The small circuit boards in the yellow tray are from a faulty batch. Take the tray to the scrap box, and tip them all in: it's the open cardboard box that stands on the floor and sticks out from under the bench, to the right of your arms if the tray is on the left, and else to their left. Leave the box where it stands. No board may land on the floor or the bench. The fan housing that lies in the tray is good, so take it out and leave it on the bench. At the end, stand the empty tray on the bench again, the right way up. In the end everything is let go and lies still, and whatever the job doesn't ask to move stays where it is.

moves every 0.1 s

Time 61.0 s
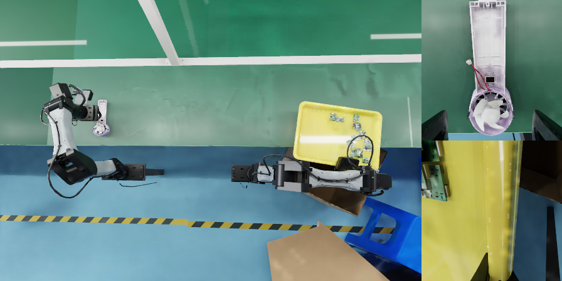C582 R612782256506593536484536408006 L347787314500600510600500498067

R512498417488498503495
R507500415487497504495
R503504414484496505495
R502507414482496506495
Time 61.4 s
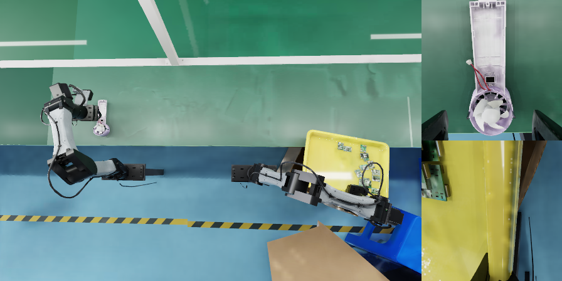C582 R619783227506598521481521404006 L347787314500600510600500498067

R504516417477497507495
R507523419473498509495
R514530431468498509495
R522533442464497509495
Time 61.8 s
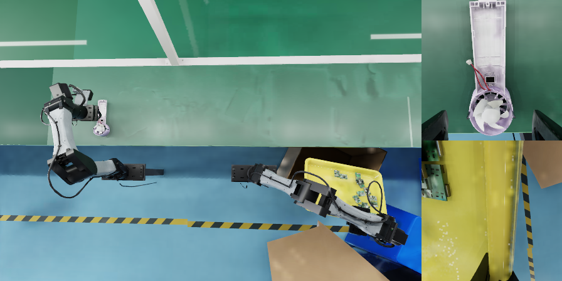C582 R622793203497600495480495402006 L347787314500600510600500498067

R528528465463494507495
R533520484462491505495
R536510504463487502495
R534505514464486500495
